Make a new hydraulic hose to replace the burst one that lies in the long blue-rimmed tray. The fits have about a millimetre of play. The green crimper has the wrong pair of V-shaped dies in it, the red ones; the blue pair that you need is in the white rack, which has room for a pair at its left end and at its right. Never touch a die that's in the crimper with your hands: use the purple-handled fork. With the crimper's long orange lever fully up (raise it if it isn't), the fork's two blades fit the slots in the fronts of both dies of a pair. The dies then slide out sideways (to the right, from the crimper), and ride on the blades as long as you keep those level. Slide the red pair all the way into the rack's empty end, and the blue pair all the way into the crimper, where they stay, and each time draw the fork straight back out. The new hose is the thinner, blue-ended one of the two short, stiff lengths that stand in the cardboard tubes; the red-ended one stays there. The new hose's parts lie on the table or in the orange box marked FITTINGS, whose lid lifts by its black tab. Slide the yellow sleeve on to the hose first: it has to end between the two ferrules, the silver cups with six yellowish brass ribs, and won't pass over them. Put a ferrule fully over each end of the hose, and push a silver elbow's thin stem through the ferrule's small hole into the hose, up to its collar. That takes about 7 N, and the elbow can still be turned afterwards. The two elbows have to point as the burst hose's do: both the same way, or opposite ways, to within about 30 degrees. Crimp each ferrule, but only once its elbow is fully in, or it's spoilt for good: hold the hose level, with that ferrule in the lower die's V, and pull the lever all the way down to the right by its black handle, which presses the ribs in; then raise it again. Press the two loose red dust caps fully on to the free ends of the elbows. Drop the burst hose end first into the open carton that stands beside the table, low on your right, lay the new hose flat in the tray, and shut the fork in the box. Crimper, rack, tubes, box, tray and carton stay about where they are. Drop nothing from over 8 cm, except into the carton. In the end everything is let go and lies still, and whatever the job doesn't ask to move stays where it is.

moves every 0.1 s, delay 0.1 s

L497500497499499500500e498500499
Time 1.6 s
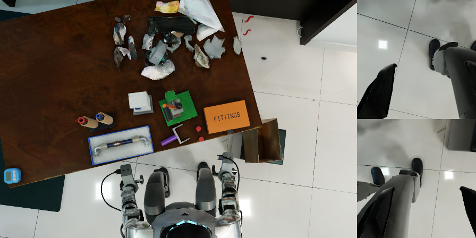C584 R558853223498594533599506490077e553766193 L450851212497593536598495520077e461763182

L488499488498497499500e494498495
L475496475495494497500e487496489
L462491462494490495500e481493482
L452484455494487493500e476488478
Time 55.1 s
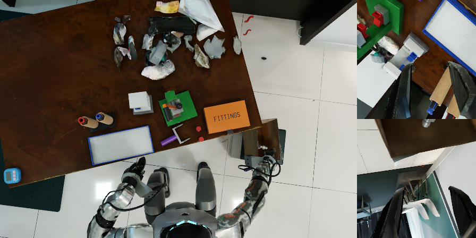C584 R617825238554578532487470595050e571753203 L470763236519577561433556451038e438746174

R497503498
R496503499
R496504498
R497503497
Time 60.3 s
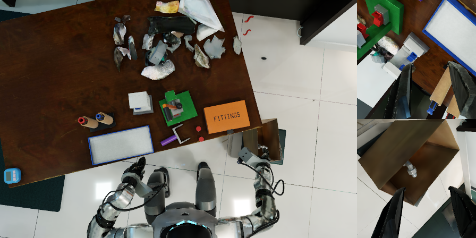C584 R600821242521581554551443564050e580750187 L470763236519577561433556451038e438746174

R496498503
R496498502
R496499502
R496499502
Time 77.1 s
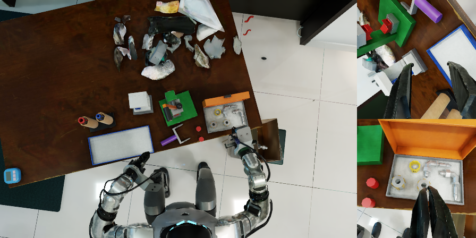C584 R557769266476558578596502528000e576753192 L478767241545573551468567432038e440749178

L523525521471478458500e509510518
L520530521469477461500e510509519
L518535519468476467500e510508519
L515538514468477473500e510507518
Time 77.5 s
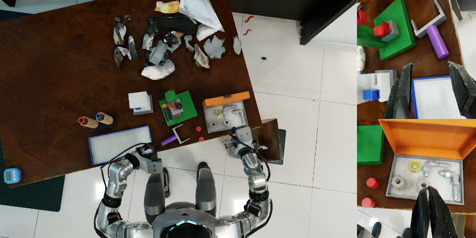C584 R557769266476558578596502528000e576753192 L485775248563564543513547412038e443753184

L513538509469479480500e509505517
L510535505473483485500e508504515
L508528502479487490500e507502512
L506517501487492494500e504501508
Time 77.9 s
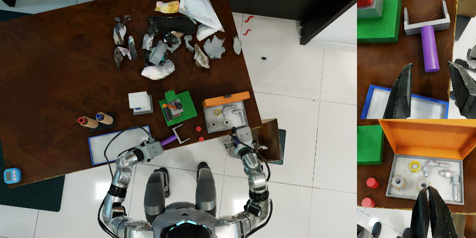C584 R557769266476558578596502528000e576753192 L489789251568563537542508410038e446754189

L504506501494497497500e502500505
L503499502
L503496503
L503495503
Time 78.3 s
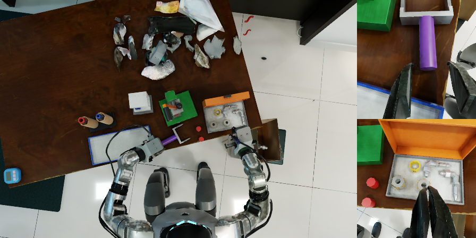C584 R557769266476558578596502528000e576753192 L489793251568564535547498412038e447755191

L503495503
L503495503
L503495503
L503495503
L503495503
L503496502
L502497502
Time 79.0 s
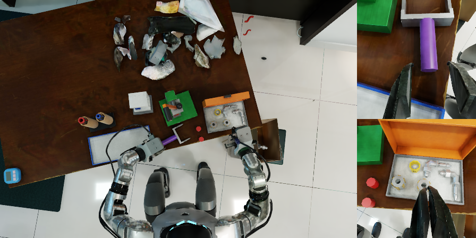C584 R557769266476558578596502528000e576753192 L490792251568564535547498412038e447755191

L501497501
L501498501
L501498501
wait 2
L503501502
L505502503
L506504503
L504505503501500501500
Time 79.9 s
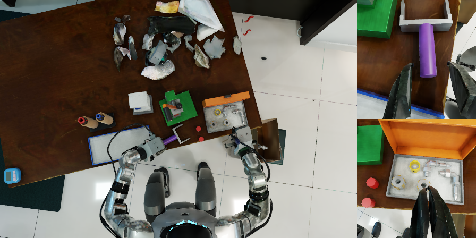C584 R557769266476558578596502528000e576753192 L491792252570563535547498412038e448755192

L504505503
L503505503
L503504503
L503504503
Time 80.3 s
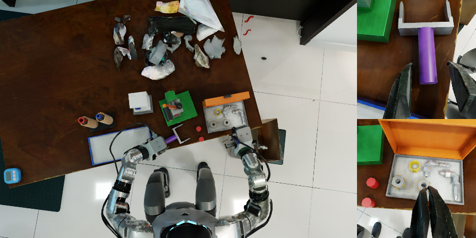C584 R557769266476558578596502528000e576753192 L493793253570562535547498412038e449756193

L503503503501500500500
L502503502
L502503502
L502503502
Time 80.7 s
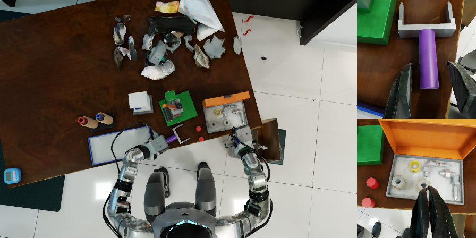C584 R557769266476558578596502528000e576753192 L494794253570562536547498412038e450756193

L502503502
L502503502
L503502502
L503502502
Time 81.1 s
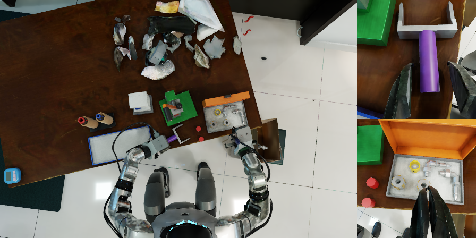C584 R557769266476558578596502528000e576753192 L495795254570562536547498412038e451757194

L502503502
L502503502
L502503502501500500500
L502502501
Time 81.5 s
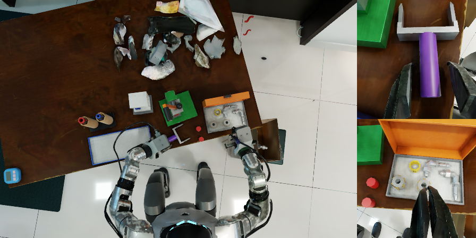C584 R557769266476558578596502528000e576753192 L496796254570562536547498412038e452757194

hold
hold
hold
hold
L500501500501501501462
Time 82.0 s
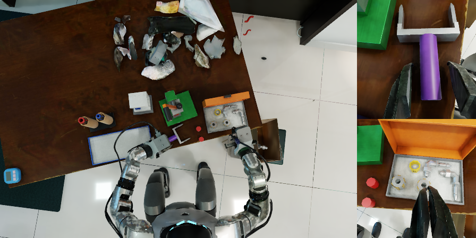C584 R557769266476558578596502528000e576753192 L496796254570561536547499412038e452757194

L500500500501500501462
L500500500500500500477
L500500500500500500481
L500500500500500500481
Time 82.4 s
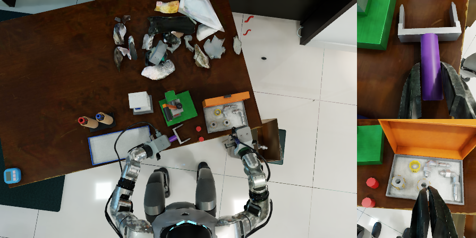C584 R557769266476558578596502528000e576753192 L496796254570561537547500412020e452757194

L499500500500500500481
L501497500e500500500
L504490500e499499500
L507480499e497498500
L511472496e496498500
L512468494e496498500
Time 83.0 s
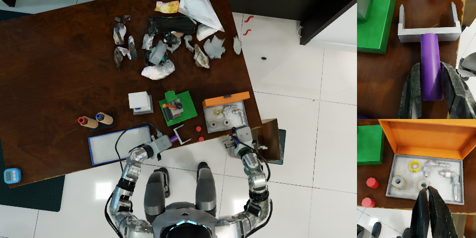C584 R557769266476558578596502528000e576753192 L498792254569562536547500411020e452757194

L510472492e497498500
L506480493e498499500
L503489496e499499500
L501495499
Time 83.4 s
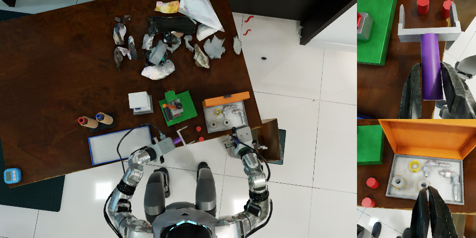C584 R557769266476558578596502528000e576753192 L501784252570562536546500411020e451756194

L500498500
hold
hold
hold
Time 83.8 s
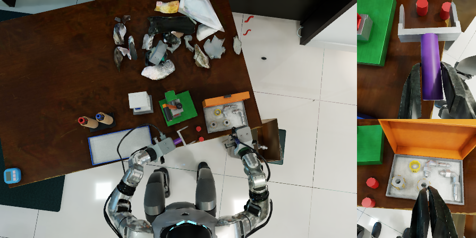C584 R557769266476558578596502528000e576753192 L501784252570562536547500412020e451756194

hold
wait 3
Re500500501
R500500500501500500500e500500498
R500500500502500501500e501501495
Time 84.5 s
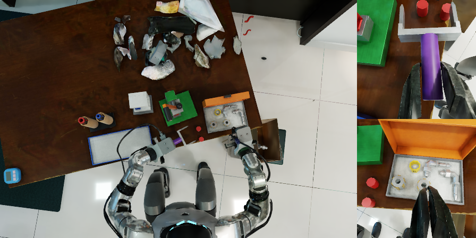C584 R557769266476558578596502528000e576754191 L501784252570562537547500412020e451756194

R499499500504499503500e501501491
R498498499506497504500e502500488
R499498498508497504500e503500484
R499497497509496504500e503499482
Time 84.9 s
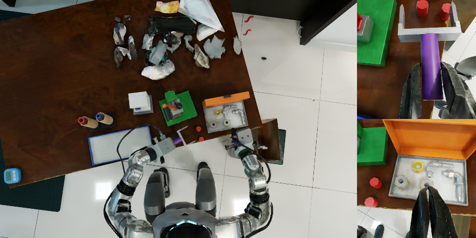C584 R557770265471553580595506530000e576753187 L501784252570562537547500412020e451756194

R499496496510495503500e503498481
R499494494511494503500e503497480
R498494491512493502500e502496478
R497493488513492501500e502495477
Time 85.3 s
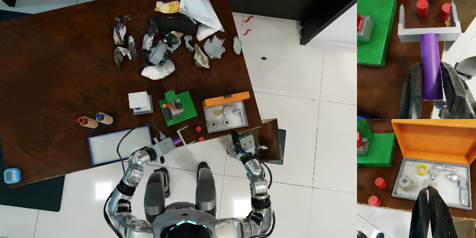C584 R557770262464543583593507537000e578752180 L501784252570562537547500412020e451756194

R496492485513490500500e502493477
R494491482513489499500e502492477
R493491478513488499500e501491478
R491492475512488498500e501490478
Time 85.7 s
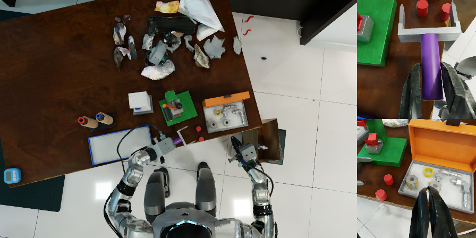C584 R555768255454531583588501548000e578750172 L501784252570562537547500412020e451756194

R491492473511487497500e501489479
R489493472510487497500e501489481
R489494471510487497500e500489483
R489494472509487497500e500489485
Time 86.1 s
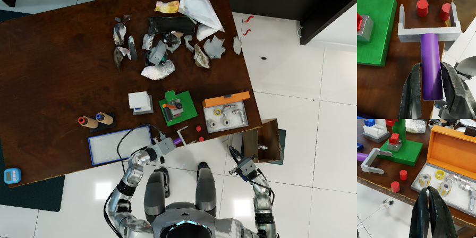C584 R552766245443523579579492560000e578746164 L501784252570562537547500412020e451756194

R489495473507488497500e500490487
R491497475506489497500e500491489
R492498478504491498500e499492490
R494499483503493498500e499494493
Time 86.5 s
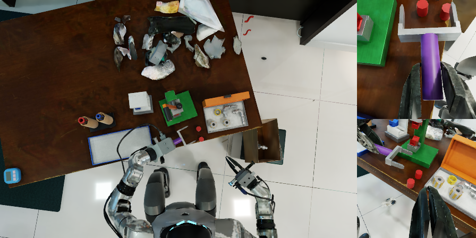C584 R549765238434520572570484569000e578743161 L501784252570562537547500412020e451756194

R496500488502496499500e499496495
R498500494e500498497
R499501497
R500502497
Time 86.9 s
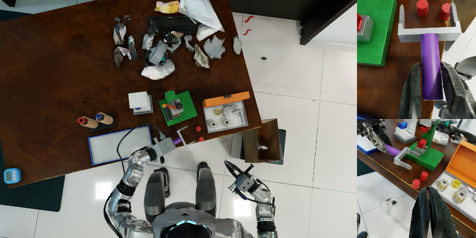C584 R548764235430519569567481572000e578742159 L501784252570562537547500412020e451756194

R500502497
R500502498
R500502498
R500502498
R500502498
R500502498
R500502498
R500502498
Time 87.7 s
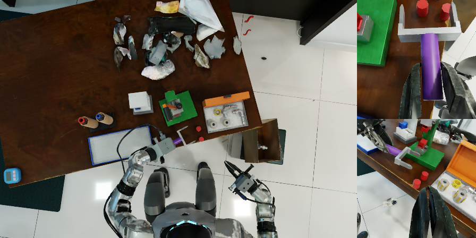C584 R548764234430519569566481572000e578741159 L501784252570562537547500412020e451756194

hold
hold
L501500499499500499490e500500501
L506500497497500496490e501501500
L513500493495500492490e503502499
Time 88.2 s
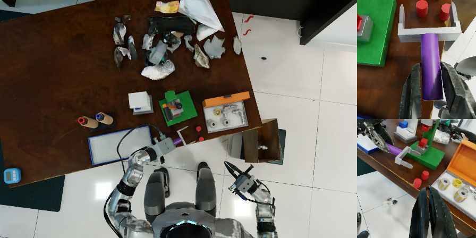C584 R548764234430519569567482572000e578741159 L502784251571561536547498412020e451756194

L521500489492499487490e505504498
L528498485488499483490e506505497
L532495483486498479490e507506497
L534493481483497477490e508506495
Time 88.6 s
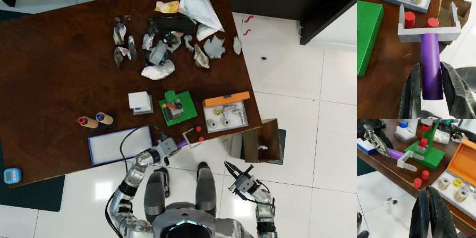C584 R548764234430520569567482572000e578741159 L510783248580551532547480414020e453758193

L535491480481496475490e509507494
L535488481479496474490e510507495
L533486482478496474490e510507494
L531485483477495475490e511506494
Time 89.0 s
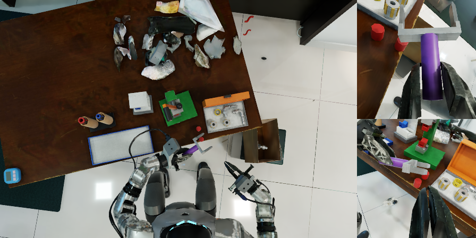C584 R548764234430519569567482572000e578741159 L521779242591532527541447426020e456760191

L528484484476495477490e510506494
L526484486476496478490e510505495
L522485487478497480490e509505495
L519487489480498482490e509504495
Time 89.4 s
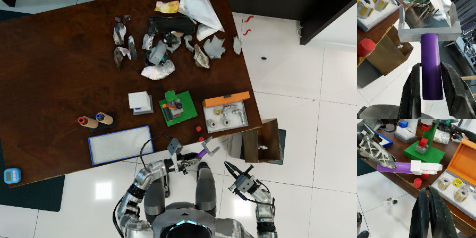C584 R548764234430519569567482572000e578741159 L529774238595516528529421446020e459762189

L515489491483498485490e507503496
L512491493486499489490e506503497
L509494493490500492490e504502497
L506496494495501495490e503501498
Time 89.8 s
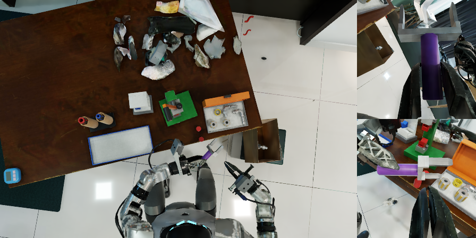C584 R548764234430519569567482572000e578741159 L532771236595508529519410461020e460762188

L504499495497501498490
L504499496
L504498496
L504498496
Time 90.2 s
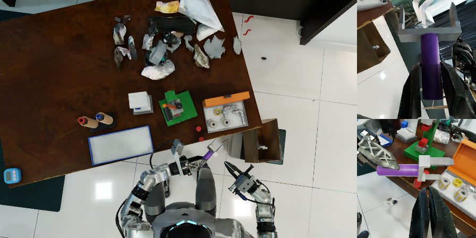C584 R548764234430519569567482572000e578741159 L532772236595508529520409462020e461763188

L504497496
L504497496
L504497496
L504497496
L504497496
L503498496
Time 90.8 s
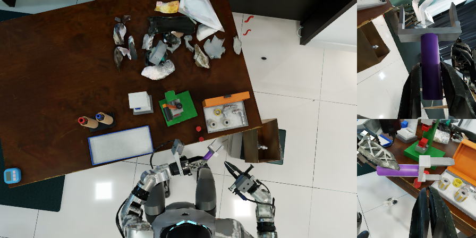C584 R548764234430519569567482572000e578741159 L533771236595508529519409463020e461763188

L502499497
L502499498
L501500498
L501500499
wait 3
R496501503499500500526
R493502506499500500526
